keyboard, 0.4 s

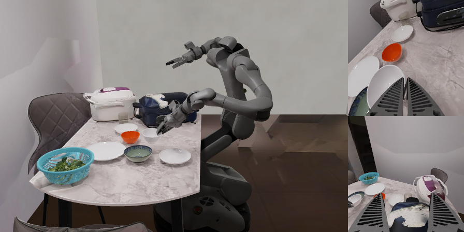R -24 407 2126, -87 35 -35, -36 2 93, 119. L -85 705 1651, -59 71 39, 78 37 51, 7. Camera 810, 0 34 94, 100 0 0

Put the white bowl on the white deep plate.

L> d41 s34 q3 x7
